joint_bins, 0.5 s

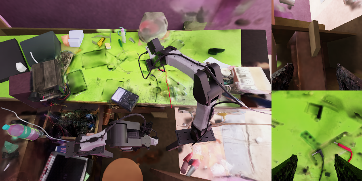R joints 25 111 88 -41 4 7, 432 -119 111, 44 12 -89, 28 -96 1, 60. L joints -92 139 36 64 -40 52, 96 -72 -94, 62 -60 -50, -49 20 -85, 69. Camera -111 24 839, 46 -3 -89, -10 -99 -2

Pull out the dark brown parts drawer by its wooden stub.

128 128 128 128 128 128 163 137 190 184 157 120 175 188
